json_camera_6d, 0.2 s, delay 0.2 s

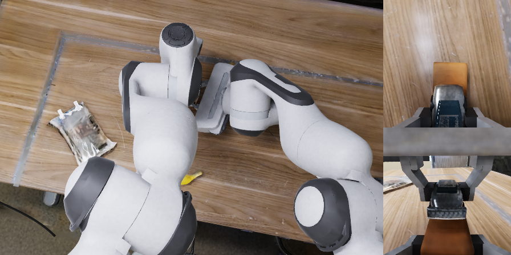R 8 -92 1333, -85 -17 49, 34 -89 29, 39. L -29 -117 1300, 0 30 95, 35 -89 28, 27. Camera 1285, 0 -30 -95
{"right": {"position": [0.008, -0.092, 1.333], "rotation": [-0.393, -0.415, -0.821, 0.341, -0.895, 0.288], "gripper": 0.039}, "left": {"position": [-0.029, -0.117, 1.300], "rotation": [-0.936, -0.334, 0.109, 0.351, -0.894, 0.279], "gripper": 0.027}}

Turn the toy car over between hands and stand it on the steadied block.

{"right": {"position": [0.010, -0.090, 1.337], "rotation": [-0.394, -0.415, -0.820, 0.341, -0.895, 0.289], "gripper": 0.000}, "left": {"position": [-0.030, -0.117, 1.300], "rotation": [-0.937, -0.331, 0.111, 0.349, -0.893, 0.285], "gripper": 0.000}}
